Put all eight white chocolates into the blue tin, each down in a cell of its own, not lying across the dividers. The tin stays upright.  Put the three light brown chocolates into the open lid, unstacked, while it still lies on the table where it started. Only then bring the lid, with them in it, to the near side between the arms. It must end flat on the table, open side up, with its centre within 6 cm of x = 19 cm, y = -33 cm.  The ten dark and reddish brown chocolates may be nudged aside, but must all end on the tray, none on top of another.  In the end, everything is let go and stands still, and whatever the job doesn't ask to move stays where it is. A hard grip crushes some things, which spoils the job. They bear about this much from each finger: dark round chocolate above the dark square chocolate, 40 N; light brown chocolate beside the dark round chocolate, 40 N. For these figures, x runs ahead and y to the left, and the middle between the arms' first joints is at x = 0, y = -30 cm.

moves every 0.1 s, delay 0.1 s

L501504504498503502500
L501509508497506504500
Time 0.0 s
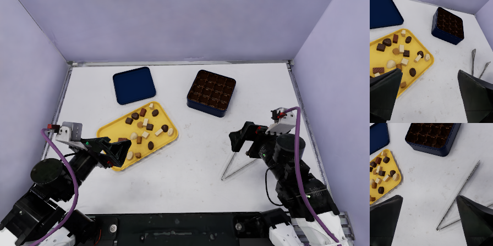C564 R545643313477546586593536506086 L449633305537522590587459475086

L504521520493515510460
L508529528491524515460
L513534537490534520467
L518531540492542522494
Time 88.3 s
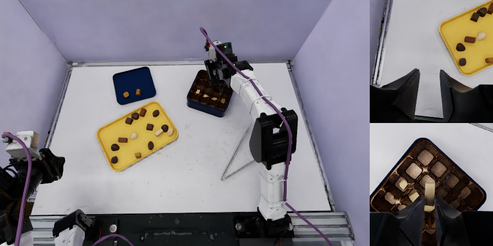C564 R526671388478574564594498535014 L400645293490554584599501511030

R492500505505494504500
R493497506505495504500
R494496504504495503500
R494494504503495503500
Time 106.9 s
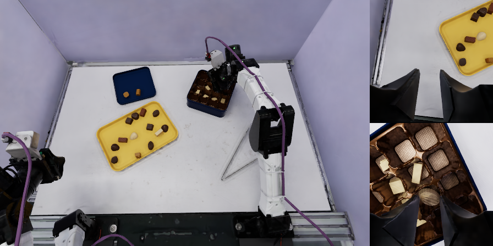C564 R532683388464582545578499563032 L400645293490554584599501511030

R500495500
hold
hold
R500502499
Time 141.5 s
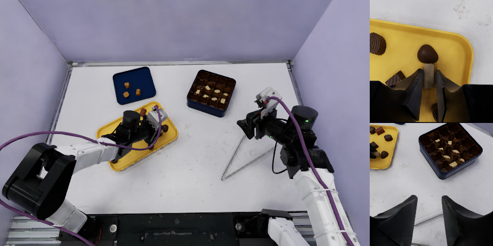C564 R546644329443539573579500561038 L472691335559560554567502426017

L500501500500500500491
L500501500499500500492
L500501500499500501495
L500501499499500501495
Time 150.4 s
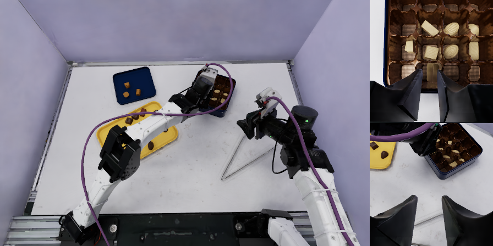C564 R546644329443539573579500561038 L518681372528560574593502463022

L501488501501500499500
L501478501502500497500
L502460501505500495500
L501445500506500494500
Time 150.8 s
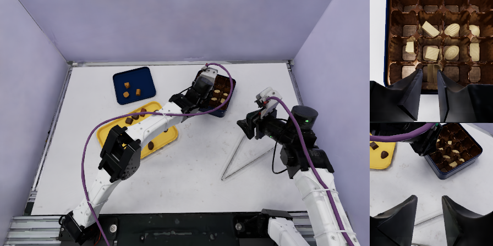C564 R546644329443539573579500561038 L518681372528560575593502464022

L490437507507498493509
L479430512507496492509
L454433524506492493507
L431444533504488495500
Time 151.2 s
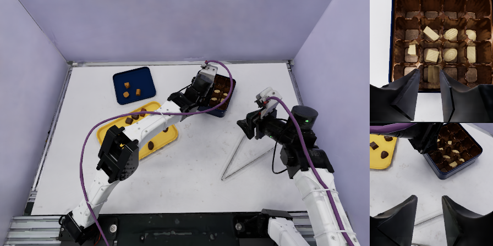C564 R546644329443539573579500561038 L517675373529557577594501465030

L410464537500484498500
L403482535496483500500
L405493526494484501495
L409496518493485501495
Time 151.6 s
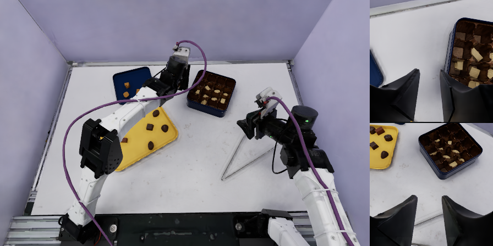C564 R546644329443539573579500561038 L490668387515556582598500482030

L410494510493485500500
L410489507494485499500
L411485502494485498500
L408484500495484498500
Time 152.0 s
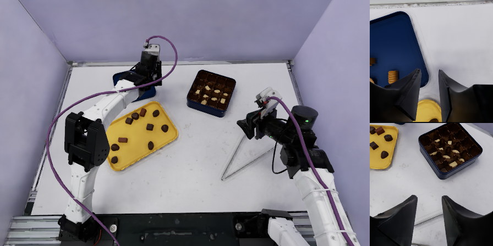C564 R546644329443539573579500561038 L460674394498563578600503500026

L407488494494484497500
L408492489494484497500
L419497486494486497500
L429499485495487497500
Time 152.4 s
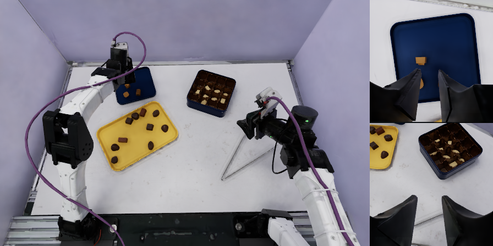C564 R546644329443539573579500561038 L429676395483568572598504519026

L454504487497492497500
L473507490498496497500
L494506494500499497500
L503503500503501497500
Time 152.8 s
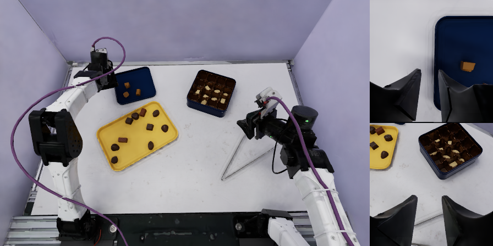C564 R546644329443539573579500561038 L411683391475572564595506531026

L504498502504501497500
L504498500503501497500
L504495500502501497500
L504495499502501497500
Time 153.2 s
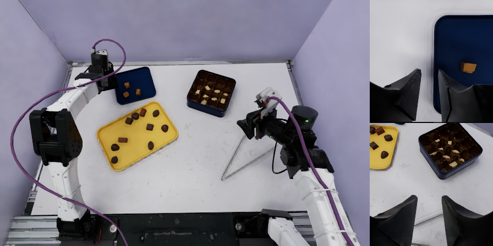C564 R546644329443539573579500561038 L411684392475571566595505530026

L504495498501501497500
L503495498501501497500
L503494498
L502493499
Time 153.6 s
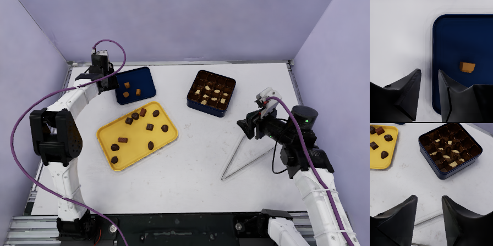C564 R546644329443539573579500561038 L412685392477572566595503530026

L501491500
L500490501
L499489501
L499490501
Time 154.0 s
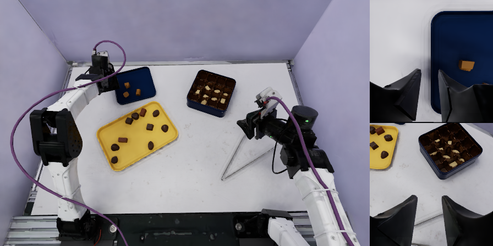C564 R546644329443539573579500561038 L412685391478572566596502529026

L499492501
L500497500
hold
L500503499
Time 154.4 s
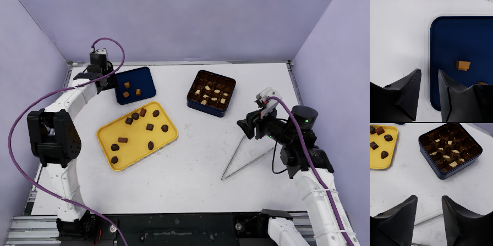C564 R546644329443539573579500561038 L412682392478571567596501529026

L499503500
L499503499
L499503500
L500503500
L500503500
L500503500
L499503500
L500510501
L501518503
L501525504
L500532505
L500538504
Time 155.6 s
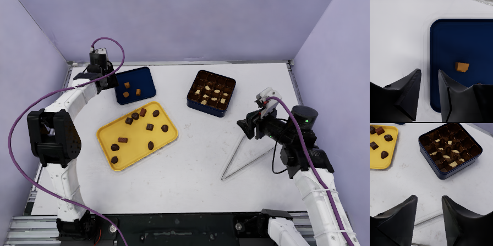C564 R546644329443539573579500561038 L412682393478569569596501529026

L500542502497499500500
L500536500497499500500
L499528500
L499521500
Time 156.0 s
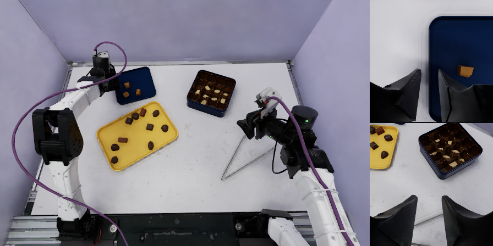C564 R546644329443539573579500561038 L412688393478570568596501530026

L499519500
L500519499
L500520498497500501500
L499519497497500501500
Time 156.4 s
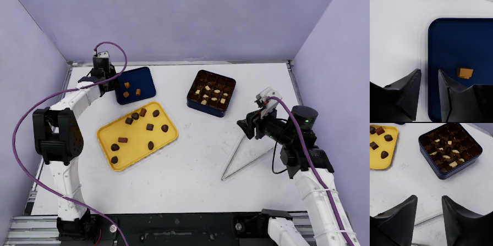C564 R546644329443539573579500561038 L413688394478569569596500530026

L499516497497500501500
L499508498
hold
L500498501
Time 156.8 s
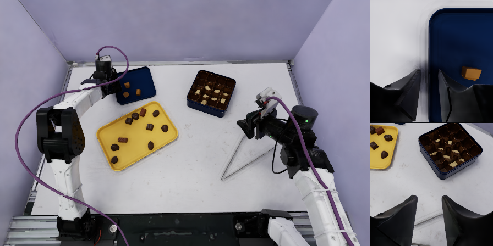C564 R546644329443539573579500561038 L412693393478571567595501530026

L500498501
L500498501
L500498501
L500498501
L500498501
L500498501
L500498501
L500498501
L500498501500500500473
L500498501500500500473
L500498501500500500484
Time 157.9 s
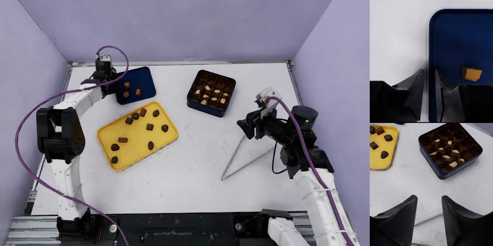C564 R546644329443539573579500561038 L412693393478571567595502530009

hold
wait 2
L500495500500500499498
L500490501501500498498
L499474504501500495498
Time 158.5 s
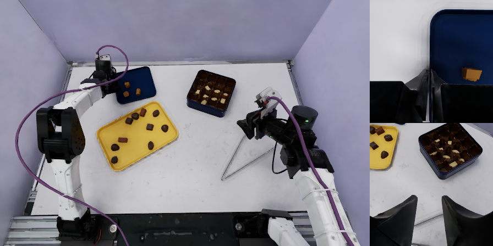C564 R546644329443539573579500561038 L412692394478571567595501530002

L500460506502500492498
L502447504503501492498
L502442499503500492498
L508445486502501493498
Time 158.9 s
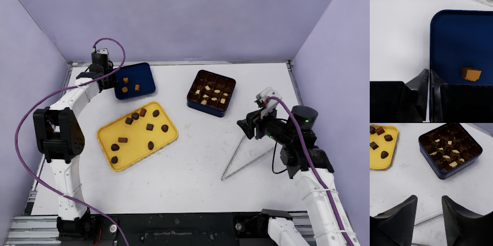C564 R546644329443539573579500561038 L412685395480571567596499530002

L515442476503501494498
L526443462505503494498
L532446451507503495498
L542457444507505495498
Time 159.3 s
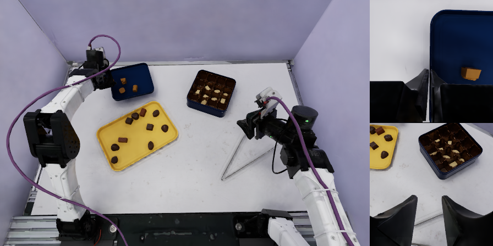C564 R546644329443539573579500561038 L413679387481575563595499530002

L547466447509505495498
L546473450510505495498
L541477451510504496498
L538477452511503496498
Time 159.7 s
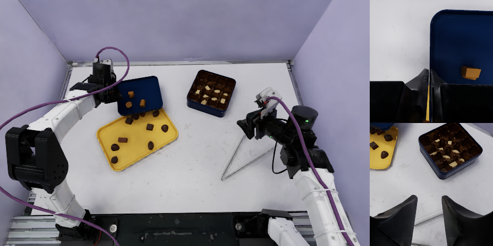C564 R546644329443539573579500561038 L426675367487577562597499522002

L538475453512502496498
L538476452511502495498
L538478452511502495498
L537481450510501494498
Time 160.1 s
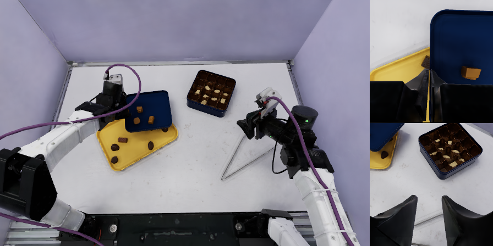C564 R546644329443539573579500561038 L437674349490576564599499516002

L536485448508501495498
L536487447507500495498
L535489446507500495498
L532493442505499495498
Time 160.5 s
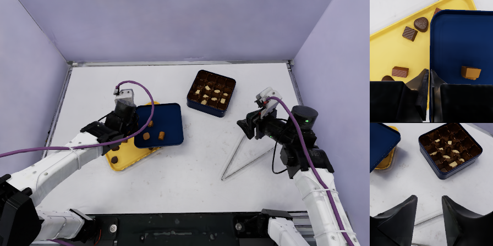C564 R546644329443539573579500561038 L450672333495573568599497510002

L529496439503499496498
L527497439502498496498
L526499439502497497498
L523502439502497497498
